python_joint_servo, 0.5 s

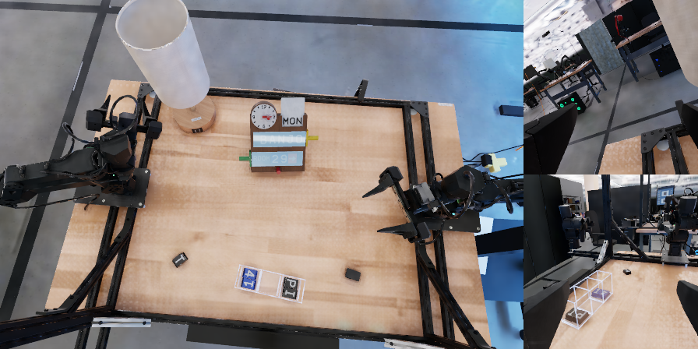R joints 8 2 2 1 -12 2, -70 -227 218, -34 94 1, 94 34 -3, 80. L joints 16 2 3 -13 -84 16, 187 425 205, 98 17 -1, 14 -86 -48, 80. Camera -241 29 905, 34 2 -94, 7 -100 0
right.servo_j([0.140, 0.032, 0.030, 0.024, -0.212, 0.040])
right.gripper.move(0.080)
left.servo_j([0.284, 0.036, 0.057, -0.233, -1.474, 0.283])
left.gripper.move(0.080)

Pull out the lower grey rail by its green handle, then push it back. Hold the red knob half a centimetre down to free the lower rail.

left.servo_j([0.039, 0.253, 0.229, -0.670, -1.489, 0.655])
